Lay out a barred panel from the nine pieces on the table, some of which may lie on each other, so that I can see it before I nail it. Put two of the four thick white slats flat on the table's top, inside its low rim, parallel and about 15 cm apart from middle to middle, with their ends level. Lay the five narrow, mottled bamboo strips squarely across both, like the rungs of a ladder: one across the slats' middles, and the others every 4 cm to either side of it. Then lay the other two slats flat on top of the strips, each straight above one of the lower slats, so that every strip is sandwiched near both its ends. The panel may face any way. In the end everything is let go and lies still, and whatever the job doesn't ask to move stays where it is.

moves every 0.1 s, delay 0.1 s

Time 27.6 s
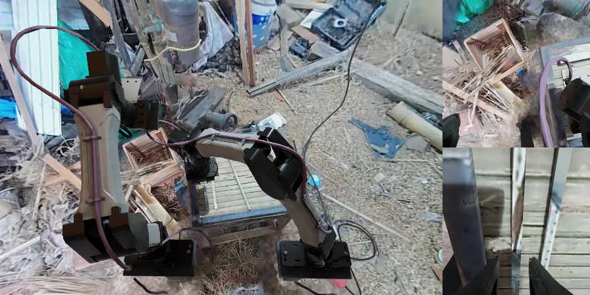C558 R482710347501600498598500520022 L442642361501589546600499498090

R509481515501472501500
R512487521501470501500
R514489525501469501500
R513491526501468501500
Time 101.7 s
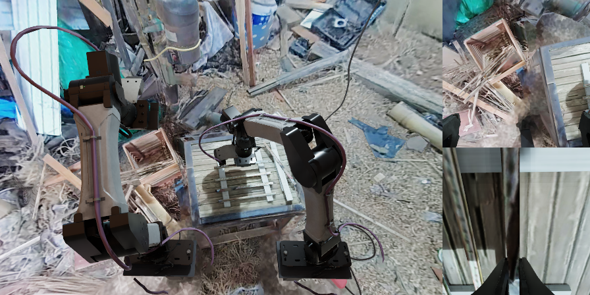C558 R515712364501600501487499599008 L442642361501589546600499498090

R502512499
R503512499
R503511499
R503511499
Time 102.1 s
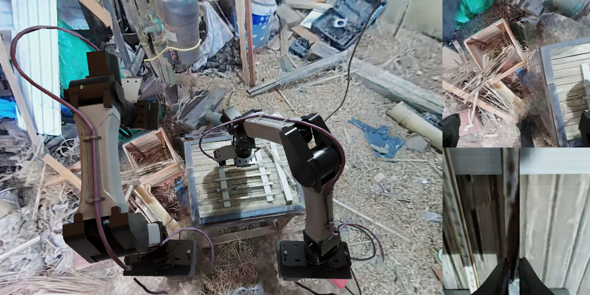C558 R515713364500600502486498599008 L442642361501589546600499498090

R503511498
R503510498
R503509498
R503508498
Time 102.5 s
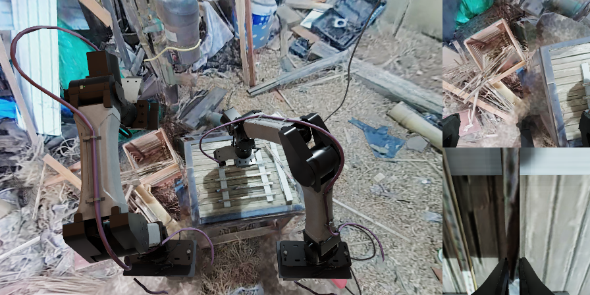C558 R515714365500600502486498599008 L442642361501589546600499498090

R503507498
R503507497
R503506497
R501504498
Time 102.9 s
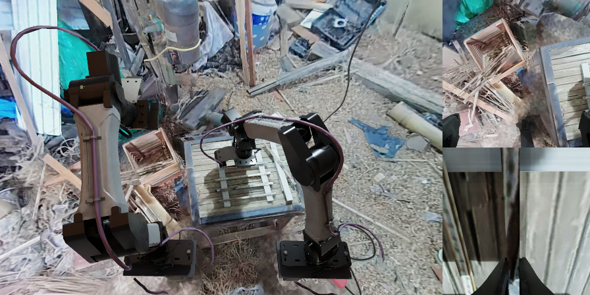C558 R516715364500600501486499599008 L442642361501589546600499498090

R498501499
R498500500
R498500500
hold
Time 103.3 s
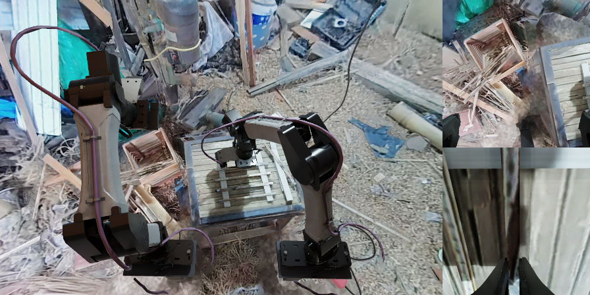C558 R516716364500600500486500599008 L442642361501589546600499498090

hold
hold
hold
R500499500501500500516
R500499500501500500516
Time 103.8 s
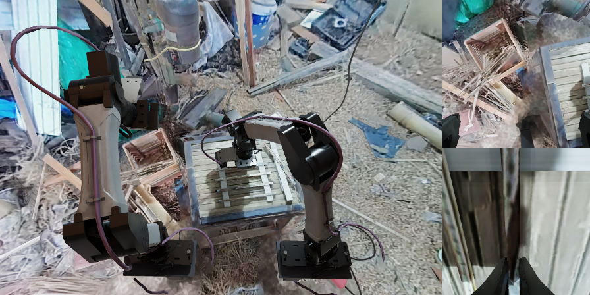C558 R516716364499600500486500599008 L442642361501589546600499498090

R500499500500500500513
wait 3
R500496500
R500493500
R499486501
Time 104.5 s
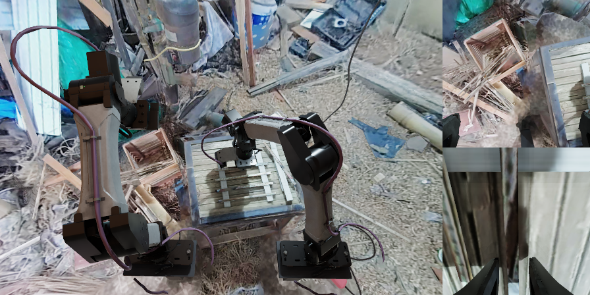C558 R516716364499600500486500599022 L442642361501589546600499498090

R499480502
R499474504501507500500
R499471503502514501500
R505473503502521501500
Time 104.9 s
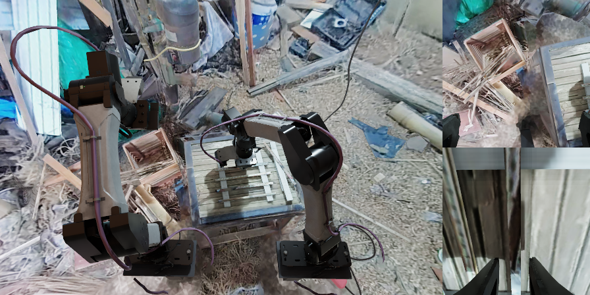C558 R516714364500600498486502599022 L442642361501589546600499498090

R511474503502526501500
R520478505502530501500
R527482505502531501500
R532486504502532501500
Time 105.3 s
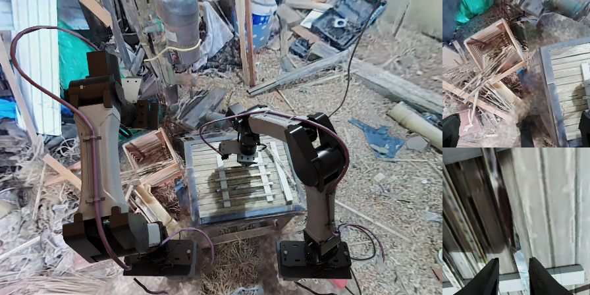C558 R520710365500600498511502599022 L442642361501589546600499498090

R533489501501531500500
R533490501501531500500
R532490502502530501500
R533489502502530501500
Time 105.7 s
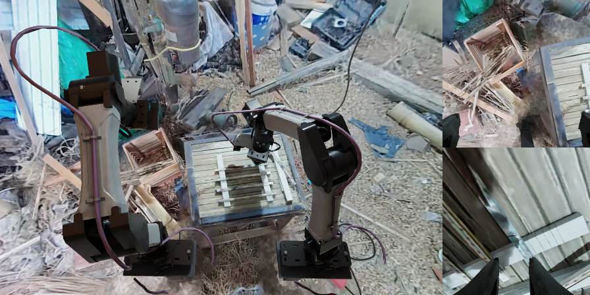C558 R531709366500600497540503592022 L442642361501589546600499498090

R531489503503530501500
R520489504503522501500
R516490503503519501500
R514491503503517501500
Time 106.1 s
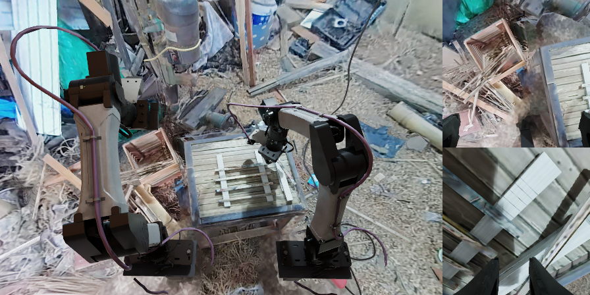C558 R541708367500600496563503578022 L442642361501589546600499498090

R515491502503517501500
R514491503503515501500
R512490504504514501500
R509491504504514501500
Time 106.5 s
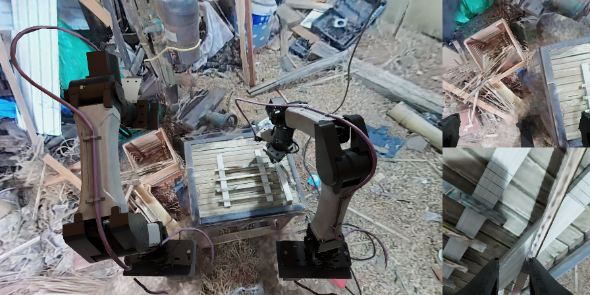C558 R546708367500600496574503568022 L442642361501589546600499498090

R509491504504514501500
R508491504504514501500
R507491504504512501500
R505491504504512500500
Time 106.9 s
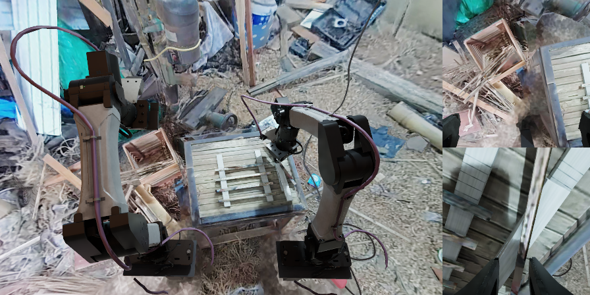C558 R549708367499600496581503558022 L442642361501589546600499498090

R504491505504512500500
R503491505504509500500
R502491505504507500500
R502491505504504500500
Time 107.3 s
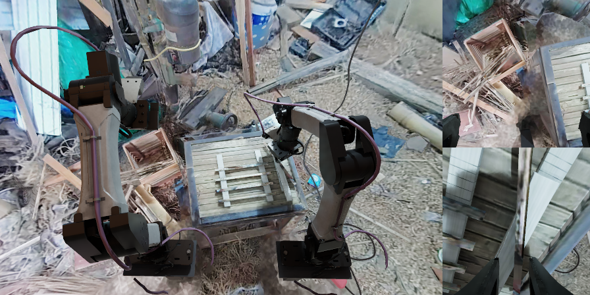C558 R550708367499600496586503551022 L442642361501589546600499498090

R501491504504503500500
R501491504504502500500
R501491505504502500500
R501492504504502500500
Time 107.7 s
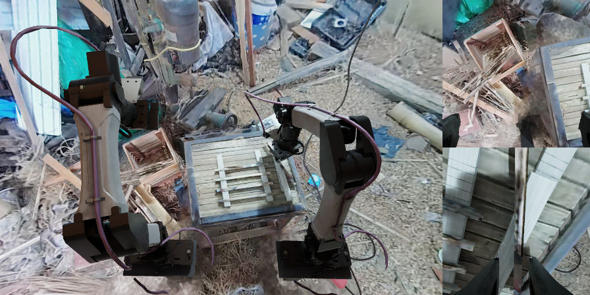C558 R550708367499600496587503550022 L442642361501589546600499498090

R501495503
R501498502
hold
hold
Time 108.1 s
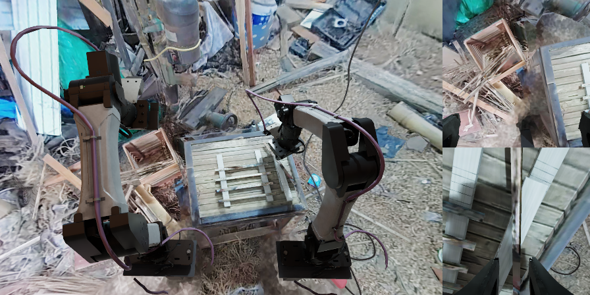C558 R550705368498600500588502548022 L442642361501589546600499498090

hold
R501505499
R500508498
R500513499
R500515500
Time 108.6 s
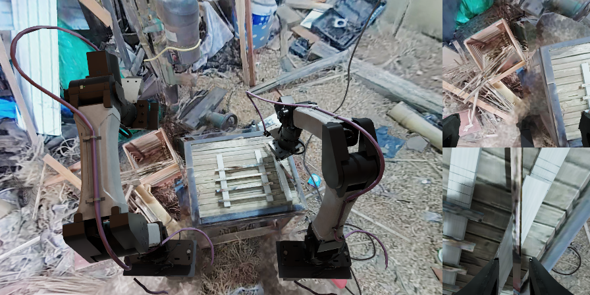C558 R550706368498600499588502548022 L442642361501589546600499498090

R500515502
R500516502
R500514501
R500516500
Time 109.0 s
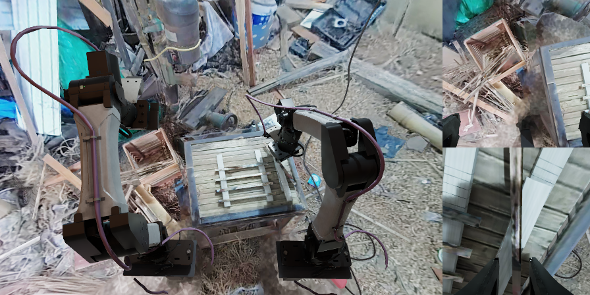C558 R550709368498600501588501548022 L442642361501589546600499498090

R500517499
R500518498497500500500
R500518498497500499500
R500514498497500499500
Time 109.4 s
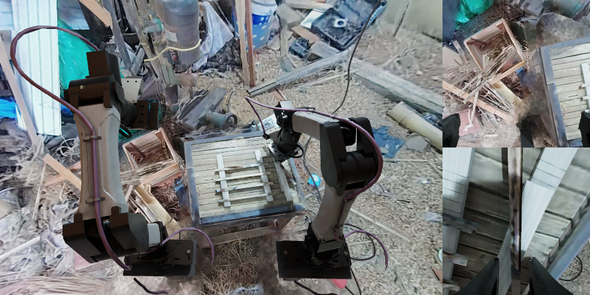C558 R550711368498600502588501548022 L442642361501589546600499498090

R500511499
R500509498
R500509498
R500509498
R500509498497499500500
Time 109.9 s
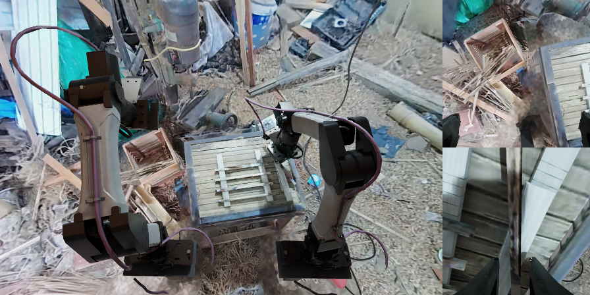C558 R550713368498600502588501548022 L442642361501589546600499498090

R500508498
R500504499
hold
hold
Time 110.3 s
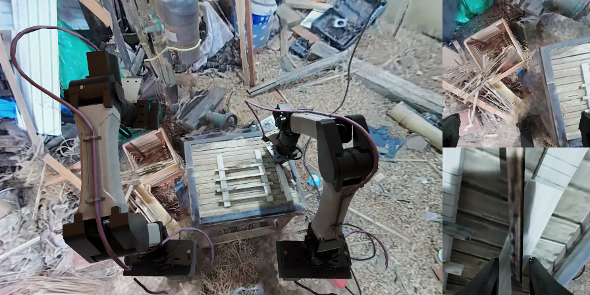C558 R550715367498600499588502548022 L442642361501589546600499498090

hold
R500500500500499500478
R500500500500500500478
R500500500500500500493
R500500500500500500494
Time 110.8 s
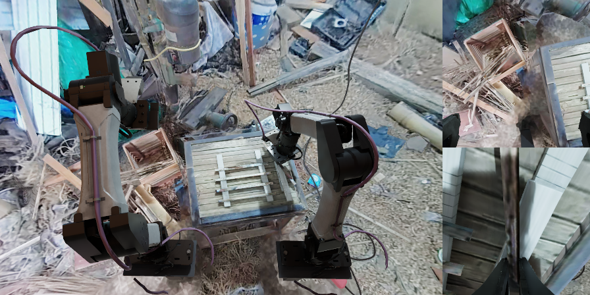C558 R550715367498600499588502548007 L442642361501589546600499498090

R500500500500500500494
R500500500500500500494
R500497501
R500494501
R500487501
R500481501
R500475502501497500494
R500471503501494500494
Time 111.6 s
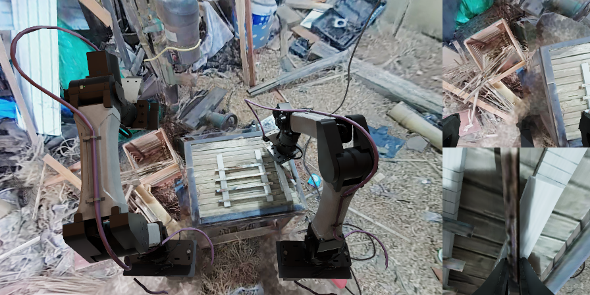C558 R550714367499600498588502548007 L442642361501589546600499498090

R498473503502487500494
R496475503502480500494
R489481503502475500494
R481484505502472500494
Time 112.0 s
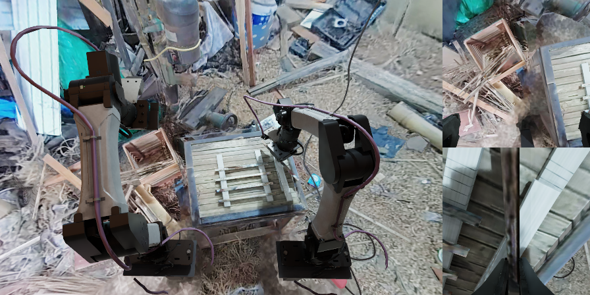C558 R550710368499600497582503558007 L442642361501589546600499498090

R470486508503470500494
R462489509502469500494
R460494508501470499494
R460498507500471499494
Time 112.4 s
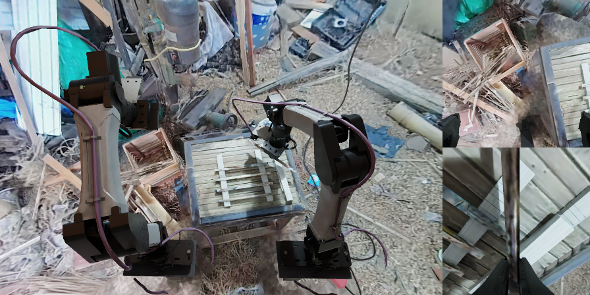C558 R543707370498600500565501576008 L442642361501589546600499498090

R461498506500471499494
R461496507500471499494
R461495507500471499494
R461496507500471499494
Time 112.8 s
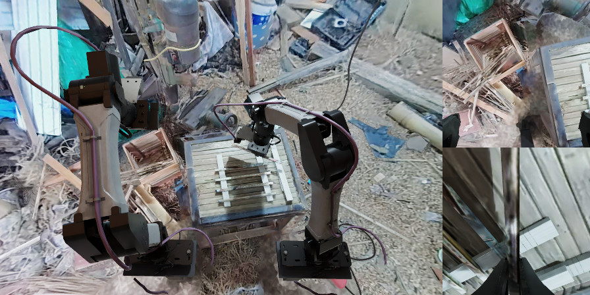C558 R528707373498600500537500593007 L442642361501589546600499498090

R466498504500471498494
R470500502499471498494
R482500499499479498494
R489504499499479498494
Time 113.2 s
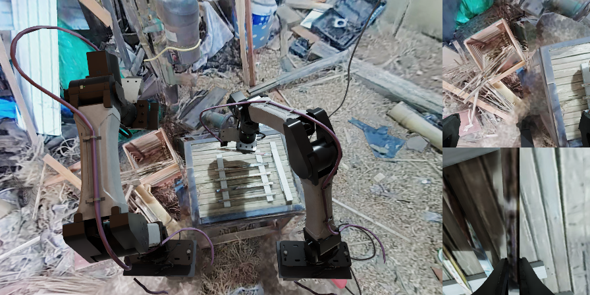C558 R517708375498600501510499600008 L442642361501589546600499498090

R493509498499478499494
R494507498500482499494
R494509499500487499494
R494508499501492500494
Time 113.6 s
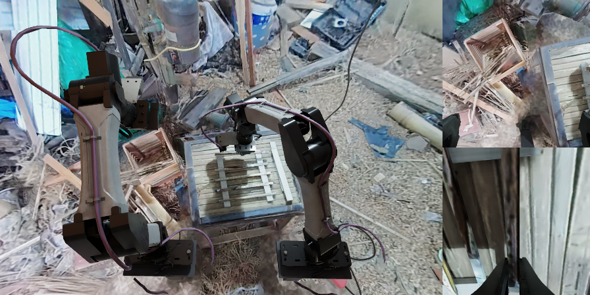C558 R516710375499600500492500600008 L442642361501589546600499498090

R495511498500494500494
R496510496499496499494
R497511496499497499494
R497511495
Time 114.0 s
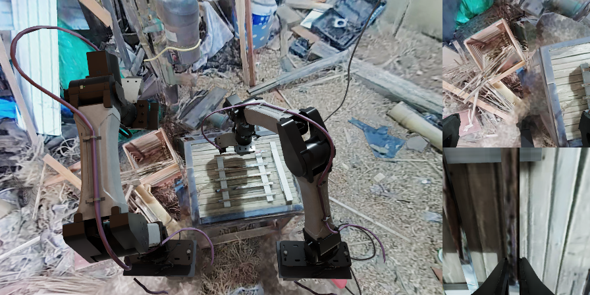C558 R516712375499600501488499599008 L442642361501589546600499498090

R497510495
R497509495
R497508496
R497507496
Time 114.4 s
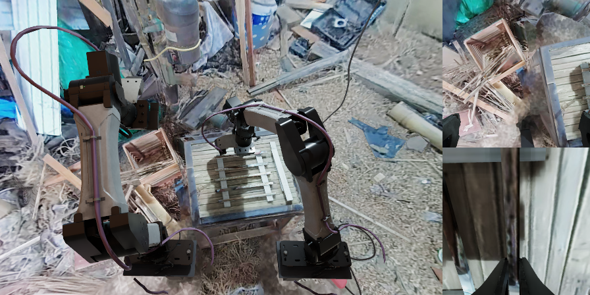C558 R516714375498600501487499599008 L442642361501589546600499498090

R497506495
R497505494
R497504494
R497503494
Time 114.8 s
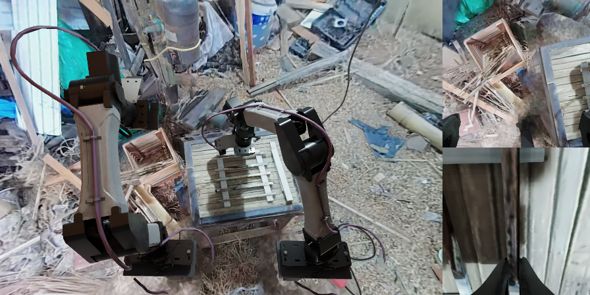C558 R515715376498600501487499599008 L442642361501589546600499498090

R497503494
R498503495
R500502496
R501501498
hold
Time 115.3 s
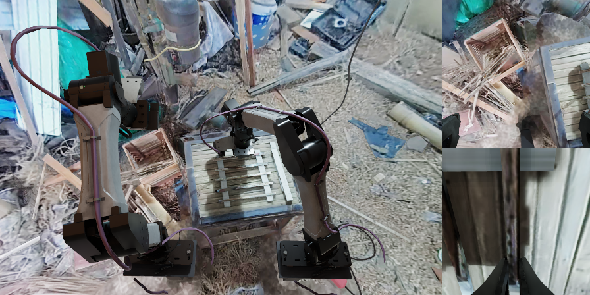C558 R514716374499600500486499599008 L442642361501589546600499498090

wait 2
R501500499500500500516
R501500499500500500516
R501500499500500500513
hold
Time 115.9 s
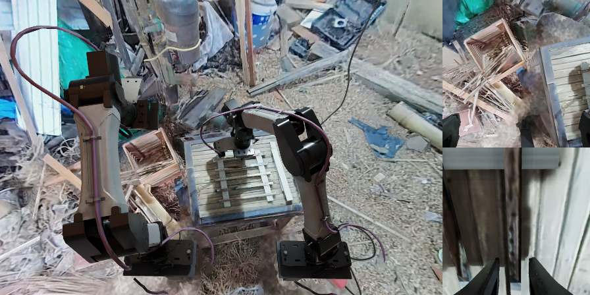C558 R515716374499600500486500599022 L442642361501589546600499498090

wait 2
R499496502
R499492503
R499486503
R498480504
R497475506501507501500
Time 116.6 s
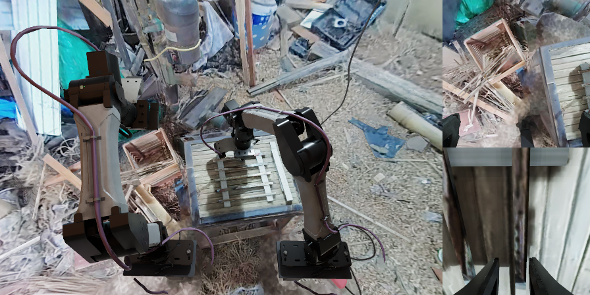C558 R515716373500600498486502599022 L442642361501589546600499498090

R498471506502513501500
R502474503502520501500
R507477500502525501500
R514479499503528501500
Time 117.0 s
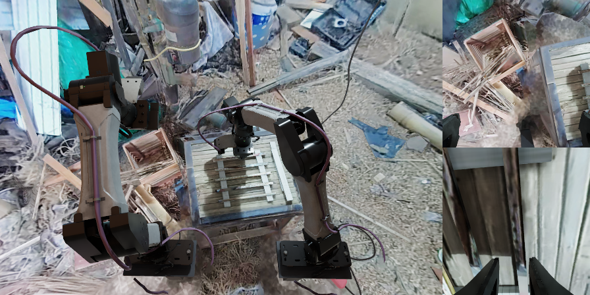C558 R515712373501600497496503600022 L442642361501589546600499498090

R519481496503530501500
R524485494503531501500
R526487496503531501500
R525487498504531502500
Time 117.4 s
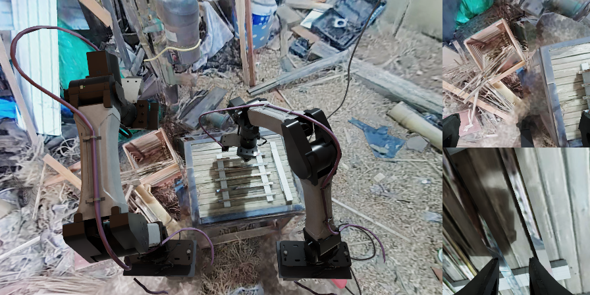C558 R520710370502600496518504598022 L442642361501589546600499498090

R523487500505531502500
R522487501506531502500
R522488501506530502500
R522489501506530502500
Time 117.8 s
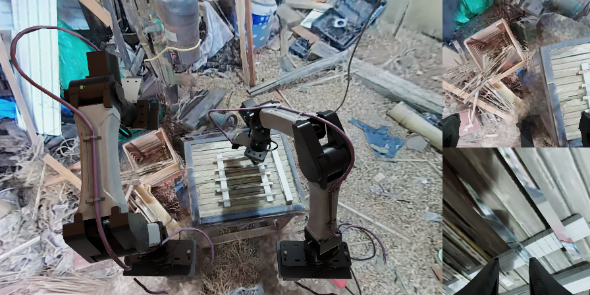C558 R530710366502600494548504588022 L442642361501589546600499498090

R523489500506530502500
R523489500506531502500
R523489500506530502500
R522489501506530502500
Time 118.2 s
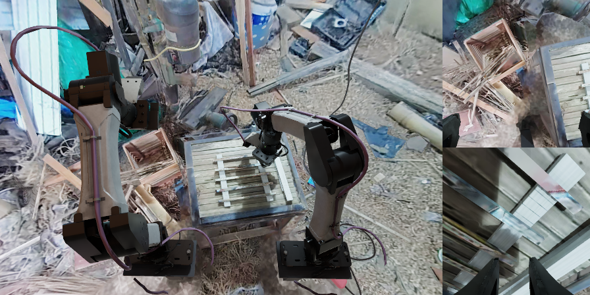C558 R538710363502600494570503571022 L442642361501589546600499498090

R521490501506529502500
R514491504505522502500
R513491504505520502500
R511492505506518502500
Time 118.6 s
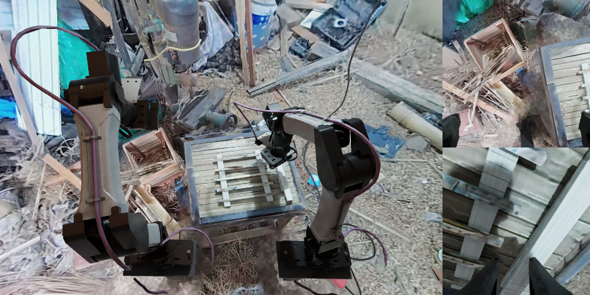C558 R545709361501600494585502552022 L442642361501589546600499498090

R512492503506518502500
R510491504506516502500
R508491507506515502500
R507492507506516502500
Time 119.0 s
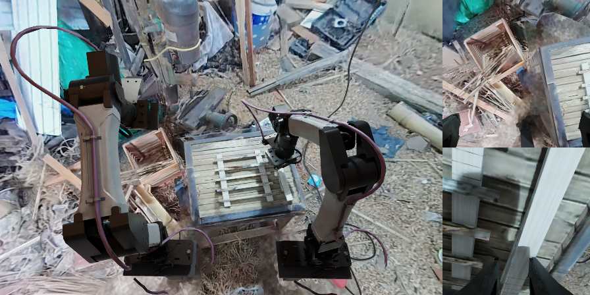C558 R549710360501600494592502539022 L442642361501589546600499498090

R508492506505517502500
R507492505505516502500
R505492507505515502500
R503492507506513502500
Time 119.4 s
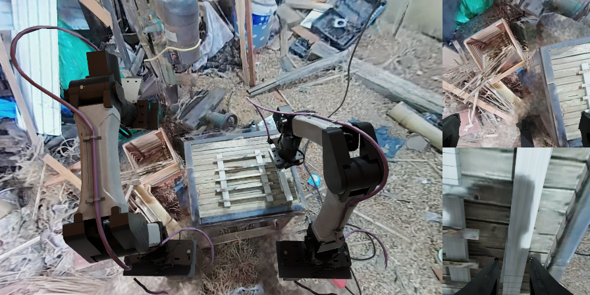C558 R551710359501600494596501527022 L442642361501589546600499498090

R502492508506510502500
R501491508506507502500
R501491509506505502500
R500491509505504502500
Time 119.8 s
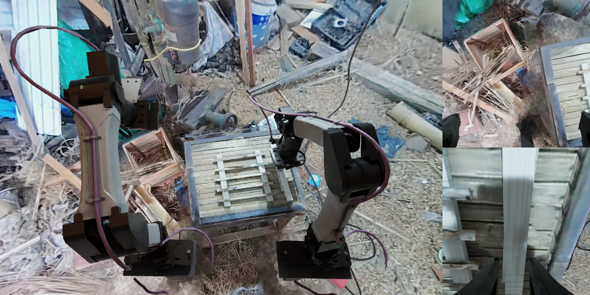C558 R552710359500600495598501520022 L442642361501589546600499498090

R500491509505504502500
R500492507504503502500
R499495506503502501500
R499497504
